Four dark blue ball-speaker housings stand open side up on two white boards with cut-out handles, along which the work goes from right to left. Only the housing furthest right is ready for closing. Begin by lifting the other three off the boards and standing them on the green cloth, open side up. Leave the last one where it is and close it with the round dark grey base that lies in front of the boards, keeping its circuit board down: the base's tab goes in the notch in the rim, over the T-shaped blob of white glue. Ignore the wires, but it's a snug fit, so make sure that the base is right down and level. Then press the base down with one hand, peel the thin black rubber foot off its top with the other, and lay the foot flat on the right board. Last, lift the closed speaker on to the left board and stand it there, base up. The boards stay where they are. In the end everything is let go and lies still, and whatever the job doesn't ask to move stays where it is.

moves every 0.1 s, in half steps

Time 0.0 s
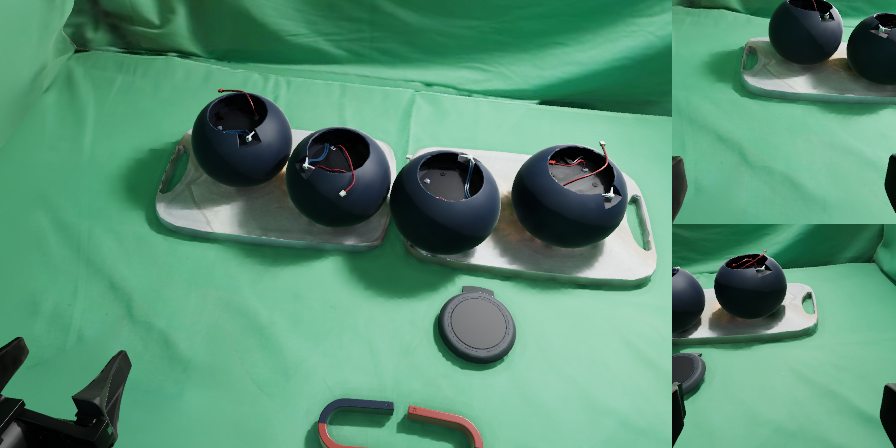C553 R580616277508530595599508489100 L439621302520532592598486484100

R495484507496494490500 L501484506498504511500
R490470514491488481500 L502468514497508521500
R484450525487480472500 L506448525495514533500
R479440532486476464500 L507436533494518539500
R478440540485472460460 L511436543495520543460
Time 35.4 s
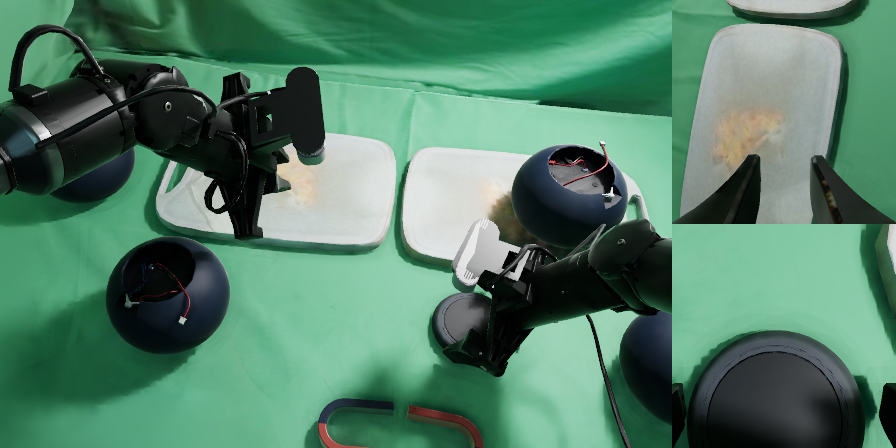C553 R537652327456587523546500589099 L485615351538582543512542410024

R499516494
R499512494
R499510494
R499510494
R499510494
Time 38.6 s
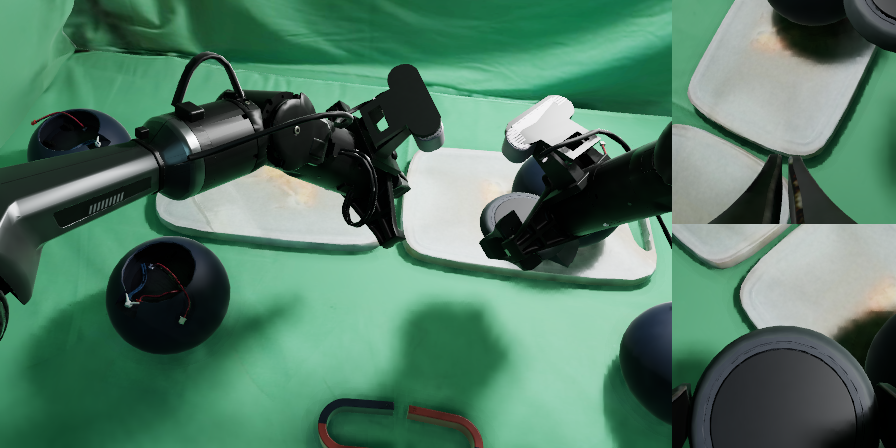C553 R548623341468587539578500563091 L518620351557574537534519408003

R557462554502534502500 L574500506492490477500
R552472546502530502500 L564498506495490479500
R557484552502532502500 L564498506495490479500
R562490557500532502500 L566498508495490479500
R562492555502530500500 L562498508495490479500
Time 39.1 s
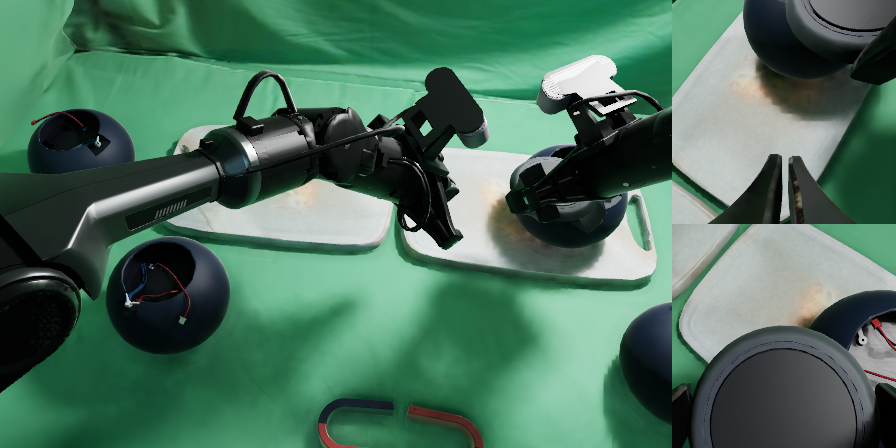C553 R558620352476586545589501545091 L532622351564568536542508409003

R559494549502528500500 L552498506495492483500
R549496543502522500500 L541496505496492486500
R543496540502518500500 L533494507498494488500
R540496534502514500500 L527494506498494490500
R535494527502512500500 L521494507501496492500
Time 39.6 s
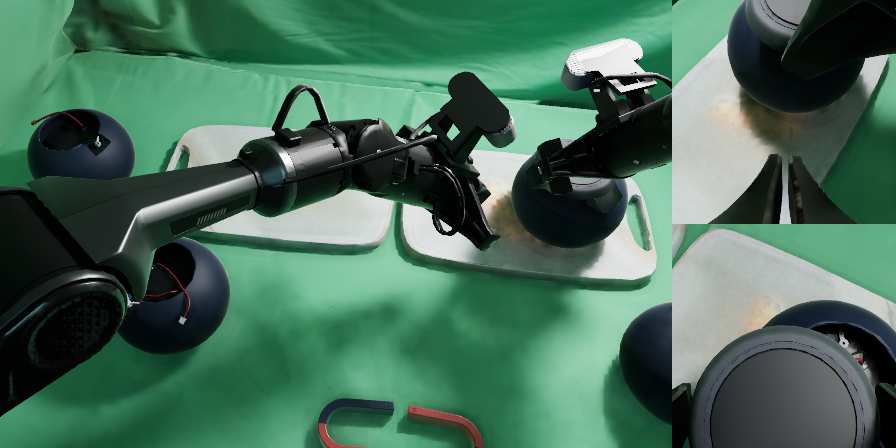C553 R565621359482586548594501533091 L540623351568565535545501411003

R527494518502508500500 L513492506501496494500
R523494515502506500500 L511492506501496494500
R521496515 L511492506501496494500
R523496515 L513492506501496494500
R523498517 L513492506501498494500
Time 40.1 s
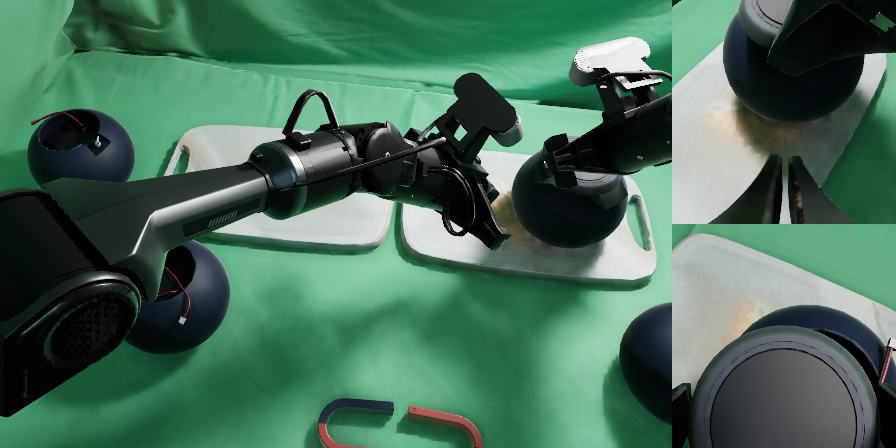C553 R568622362483586548595501531091 L543623351569563535547499412003

R523498517 L513492506503498493500
R516494512 L509492507
R511492506 L505492505
R509488505 L503492506
R509488505 L501492506
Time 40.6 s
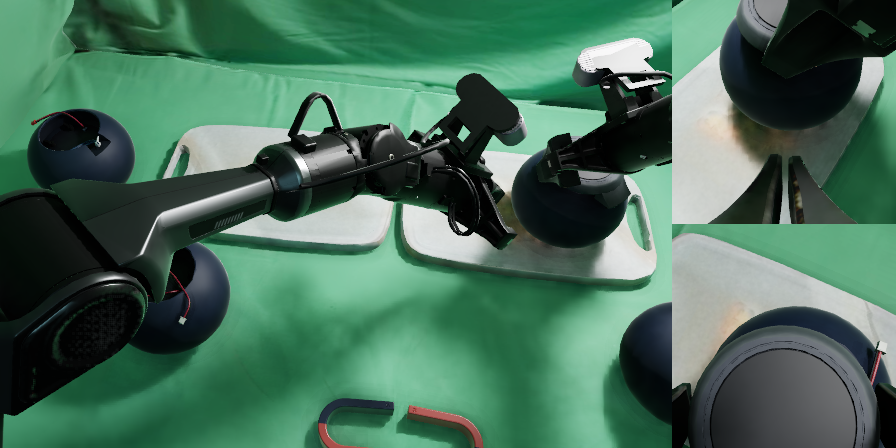C553 R570623363484586548595501530091 L544623351570562535548497412003

R509488505 L501492504
R509488505 L501492504
R507490503 L501492504
R504494501 L500494502
L500496502
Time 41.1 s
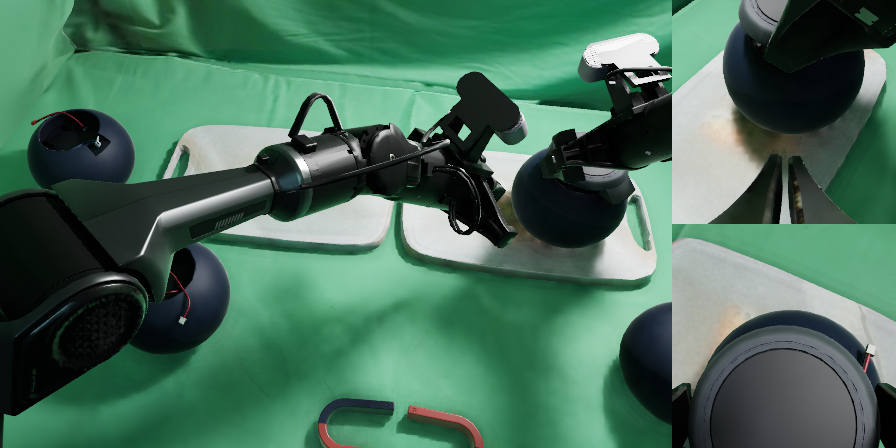C553 R571622364484586549595501530091 L544622352570561537548498412003

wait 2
R501502504
R501506508
R504510510
R504516510498502500500
R503518508
R501514506
